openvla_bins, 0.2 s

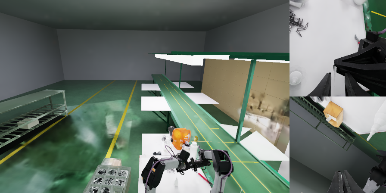R 326 575 1136, -93 32 18, 16 79 -59, 2. L 311 569 1114, 35 52 78, 91 -38 -15, 16. Camera 1035, 0 -96 -28

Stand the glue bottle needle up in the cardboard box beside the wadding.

128 129 128 126 128 128 0 129 129 130 127 128 129 25
